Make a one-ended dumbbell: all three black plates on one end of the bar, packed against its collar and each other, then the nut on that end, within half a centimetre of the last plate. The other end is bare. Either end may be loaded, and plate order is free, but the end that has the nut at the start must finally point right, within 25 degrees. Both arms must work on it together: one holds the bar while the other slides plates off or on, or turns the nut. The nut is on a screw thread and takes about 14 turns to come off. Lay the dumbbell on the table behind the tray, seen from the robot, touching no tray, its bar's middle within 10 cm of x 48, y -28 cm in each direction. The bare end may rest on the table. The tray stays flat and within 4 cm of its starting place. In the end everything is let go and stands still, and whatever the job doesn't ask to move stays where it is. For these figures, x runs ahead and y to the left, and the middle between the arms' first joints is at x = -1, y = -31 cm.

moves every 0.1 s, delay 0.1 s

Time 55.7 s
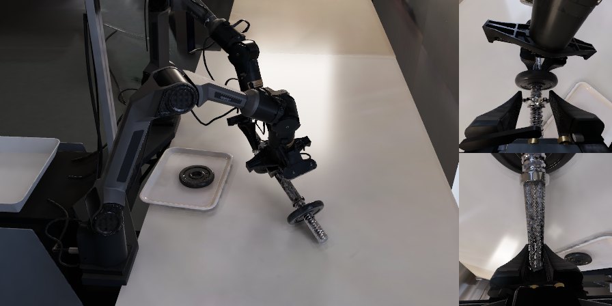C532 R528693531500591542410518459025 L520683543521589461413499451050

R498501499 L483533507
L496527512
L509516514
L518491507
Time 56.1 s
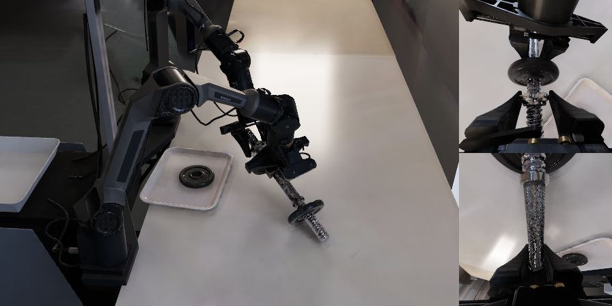C532 R527694530498591541412518456025 L519689546522589460413500451050

L522471500
L506472492
L490484489
R498501499 L482510497
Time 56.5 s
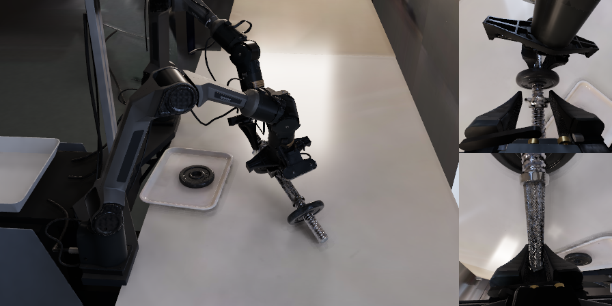C532 R528693531500591542410518460025 L522682544521589461413499451050

R498501499 L479527502
L482535508
L495528512
L509516514
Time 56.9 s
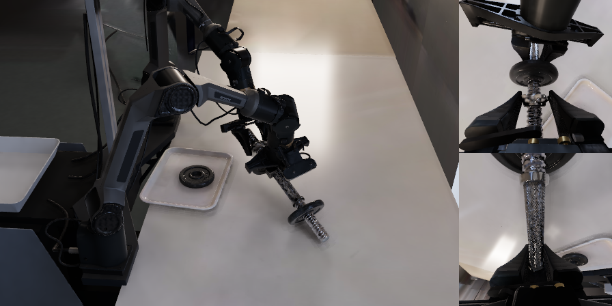C532 R527694530498591541412518456025 L518689546523589461413501450050

R502499500 L518490506
L523469499
L507470491
L491483489
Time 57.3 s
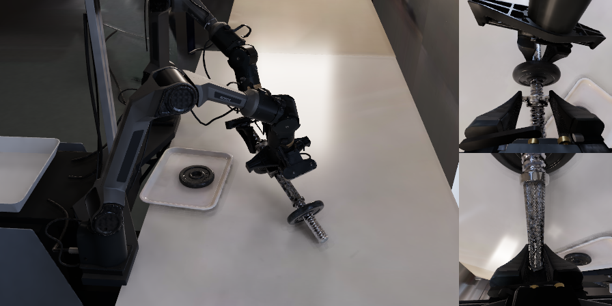C532 R528693531500591542410518460025 L522683545520589460413498451050

L482509497
L479526503
L482537508
L495530513
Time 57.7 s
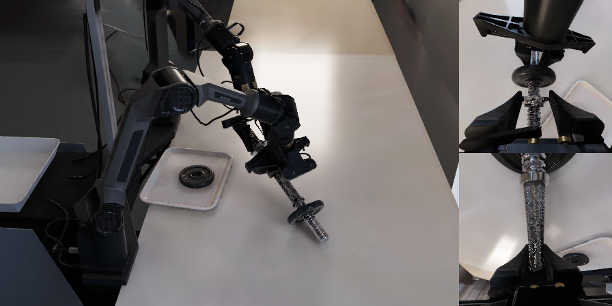C532 R527694530498591541412518456025 L518687545523589461413501450050

R502500501 L509517514
R503500501 L518490506
R502499501 L523467499
L508469491
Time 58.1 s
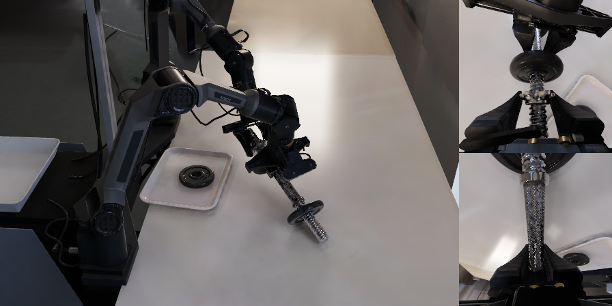C532 R528693530500591541410518460025 L521687546520590460412498452050

L491482489
L482509497
L479527503
L482538509
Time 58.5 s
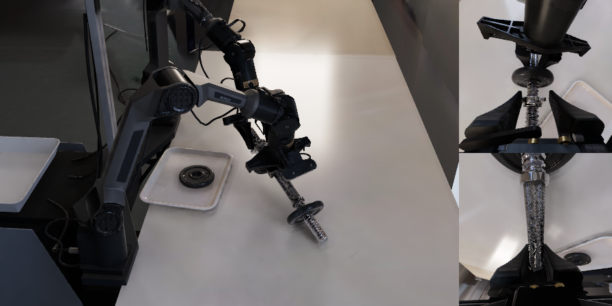C532 R527694530499591541411518458025 L519684545523589460413500450050

L485532508
R502500501 L499518509
R503500501 L512510512
R503500501 L519487505
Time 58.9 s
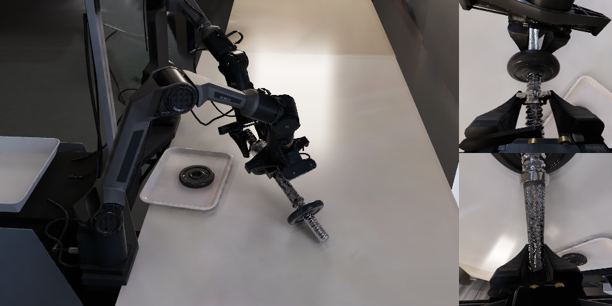C532 R527694530498591541412518457025 L518691548522589460413500451050

R502500501 L524465497
L508467489
L491481489
L482509497
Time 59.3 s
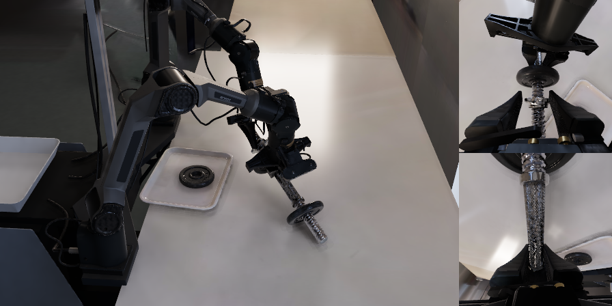C532 R528693530500591541410518460025 L522682545521589460413499451050

L479527503
L482539509
L484531508
L498518509
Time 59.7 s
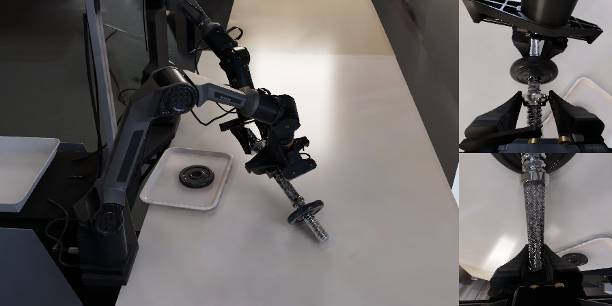C532 R527694530498591541412518456025 L517689547523589461413501450050

R502499501 L512510512
R502500501 L513486501
L512462490
L508465488
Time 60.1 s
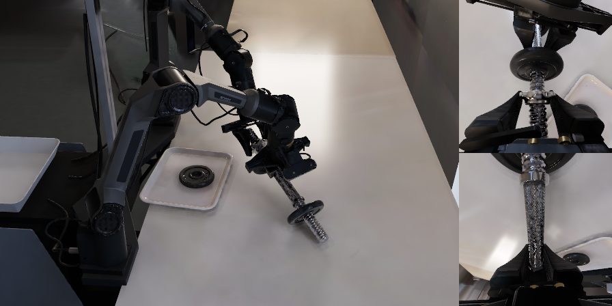C532 R528694530499591541411518459025 L520686547521589460413498451050

L504481495
L499495500
hold
hold
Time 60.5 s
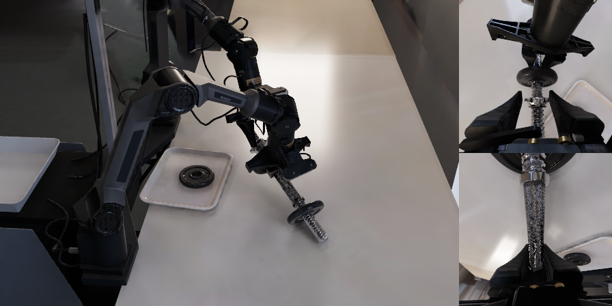C532 R528694530499591541411518459025 L521682545521590461413499450050

hold
hold
L496500498
L491501497
L487515501
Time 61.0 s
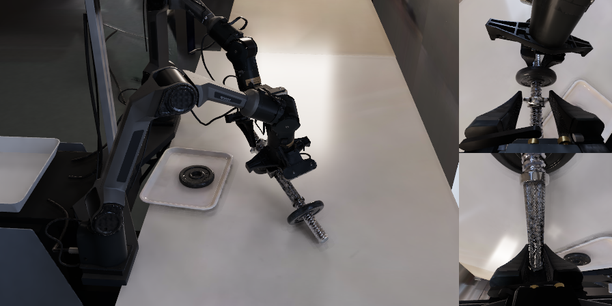C532 R528694530499591541411518459025 L520681545521590461413499451050

L485530506
L485540510
L485533507
L498521509
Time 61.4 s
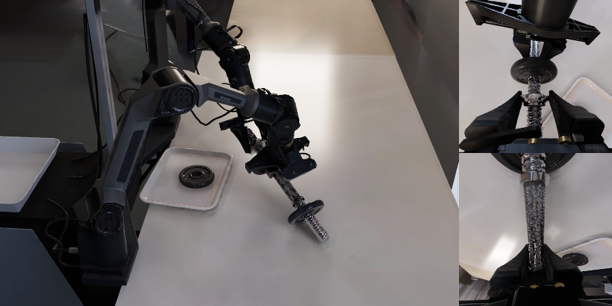C532 R527694530498591541412518456025 L517689547524589461413501450050

R502499500 L512512512
R502499500 L519490506
L523467498
L507468490
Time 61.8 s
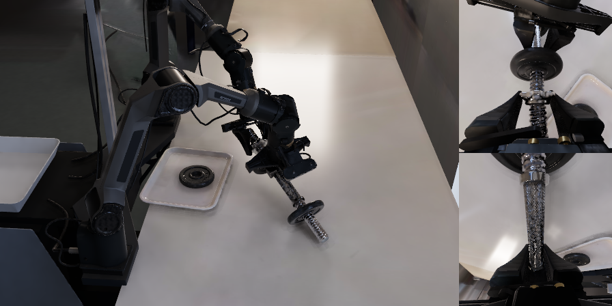C532 R528694531500591541410518460025 L520686547520589460412498452050

L491483489
R498500499 L482511498
R498500499 L479529503
L482540510
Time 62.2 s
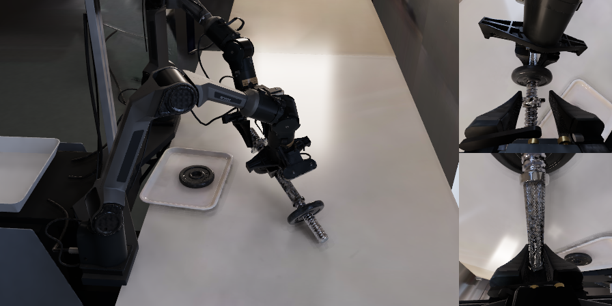C532 R527694531499591541411518458025 L519683545523589460413500450050

L485534509
L498522510
R502499500 L512512512
R502499500 L519490506
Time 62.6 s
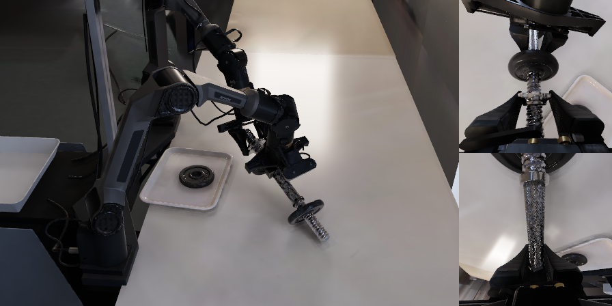C532 R527694530498591541412518456025 L517690548523589460413500451050

L524466498
L507468490
L490483489
R498501499 L482511498
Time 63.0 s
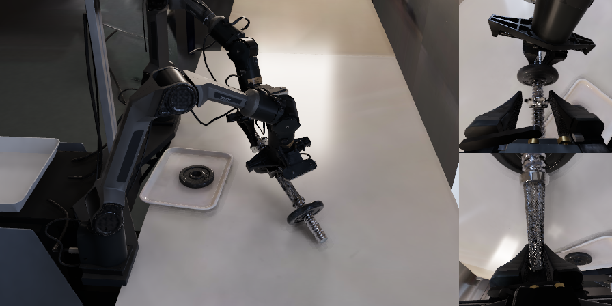C532 R528693531500591542410518460025 L521681546522589460413499451050

L479529503
L483541509
L485534508
R502500501 L499522510
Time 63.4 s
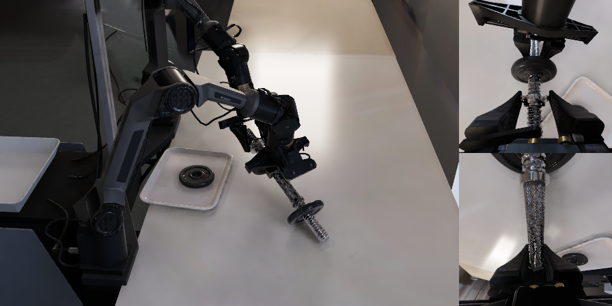C532 R527694530498591541412518456025 L517688548524589460413501450050

R503499501 L512513513
R503499501 L518490506
R502500501 L523467498
L507468490
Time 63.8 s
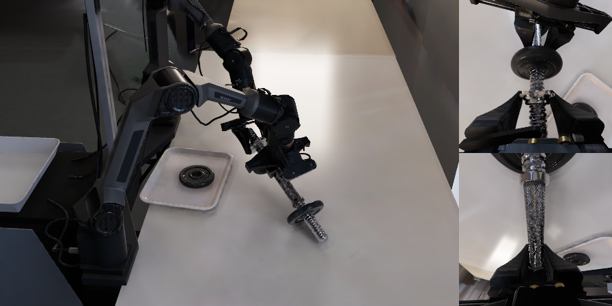C532 R528694530500591541410518460025 L520685548520589460412498452050

L491484490
L482512498
L479529503
L482540509
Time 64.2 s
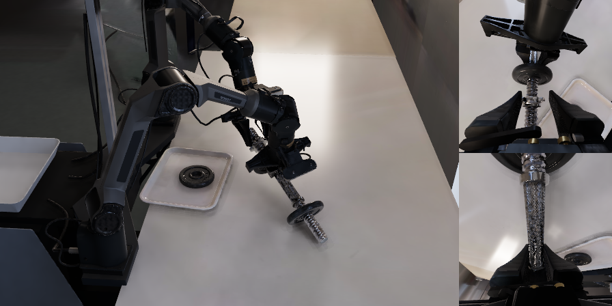C532 R527694530499591541411518458025 L518683546523589460413500450050

L485533508
L498521510
R502499501 L512512513
R502499501 L518490506
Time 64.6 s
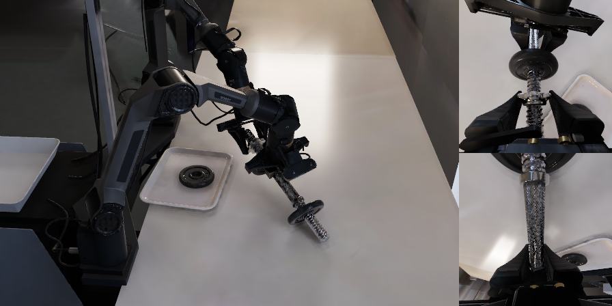C532 R527694530498591541412518457025 L517689549523589460413500451050

L523467498
L507469490
L490484490
R498500499 L482512498
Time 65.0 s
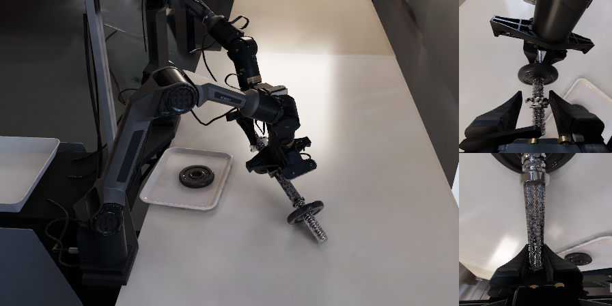C532 R528694531500591541410518460025 L521680547522589460413499451050

L479530504
L482541510
L485534508
L498521510
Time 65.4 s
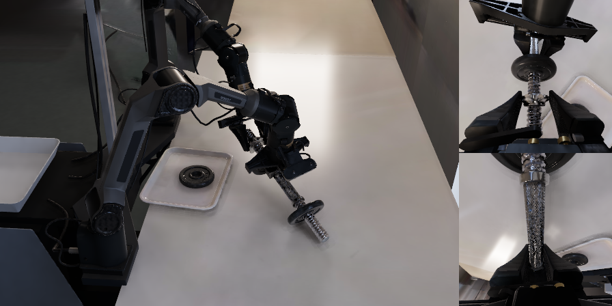C532 R527694530498591541412518456025 L517687548524589460413501450050

R502499501 L512511512
R502499501 L519490506
L524467498
L507469490
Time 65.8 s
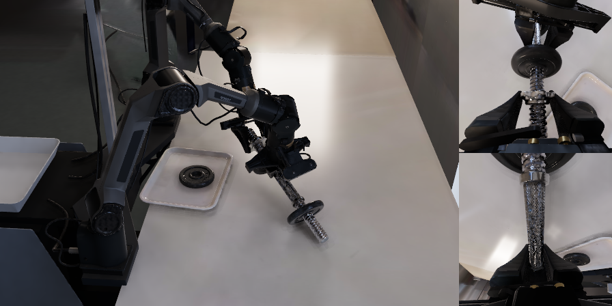C532 R528694531500591541410518460025 L520685549520589460412498452050

L490484489
R498501499 L481512498
R498501499 L479529503
L483540510
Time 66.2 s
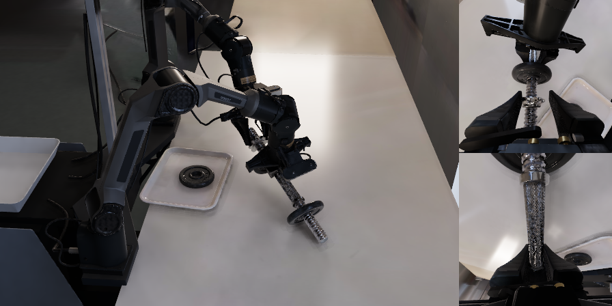C532 R527694530499591541411518458025 L518682547523589460413500450050

L485534508
L498521510
R502499501 L512512512
R502499501 L513488502
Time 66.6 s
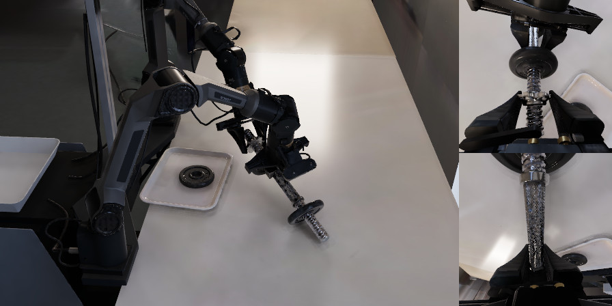C532 R527694530498591541412518456025 L516689549523589460413501451050

L512464490
L508467489
L504483496
L499498500
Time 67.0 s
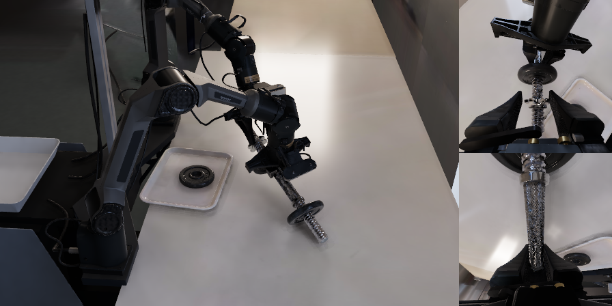C532 R528694530499591541411518459025 L521680547522589460413499450050

L499502501
hold
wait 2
L495502499
L491504497500501500500
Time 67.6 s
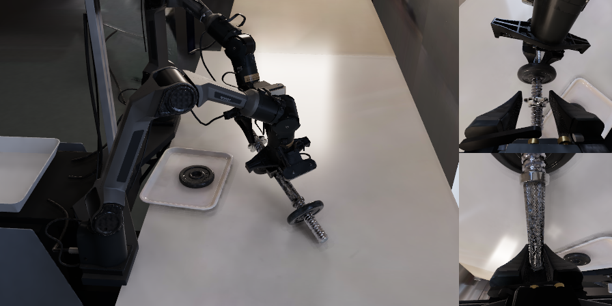C532 R528694530499591541411518459025 L520680547521589461413499450050

L486517501
L484530506
L485538509
L486530506
